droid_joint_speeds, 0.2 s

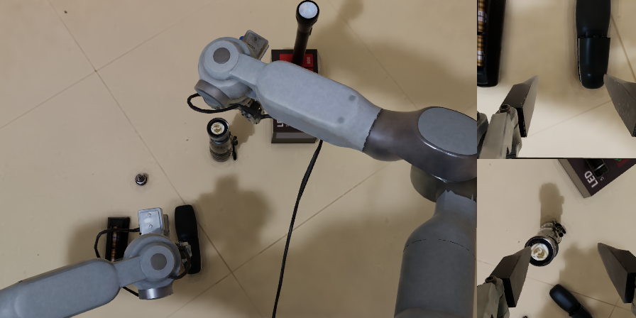R joints 5 68 -56 75 153 5 80, 537 -79 256, 10 -7 -99, -64 -77 -1, 63. L joints 29 -48 56 -109 -114 9 -71, 287 106 128, 17 1 -98, 3 -100 0, 59. Camera 97 -21 1460, 27 -3 -96, -12 -99 0

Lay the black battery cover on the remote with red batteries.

done
